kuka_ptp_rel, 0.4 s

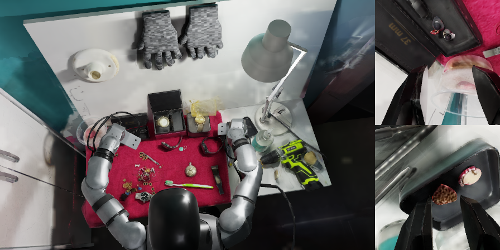R joints -75 -41 86 52 6 27 52, 378 -281 19, 20 -30 -93, 95 -15 26, 26. L joints -98 55 -107 34 3 -5 -52, 403 232 84, 34 19 -92, -82 54 -19, 44. Camera 3 -24 1089, 38 -3 -93, -11 -99 -2

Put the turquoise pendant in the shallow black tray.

R: PTP_REL {A1 -0.90, A2 -1.99, A3 -0.03, A4 -3.74, A5 -0.08, A6 1.80, A7 0.94}
R: GRIP(38.7)
L: GRIP(45.4)
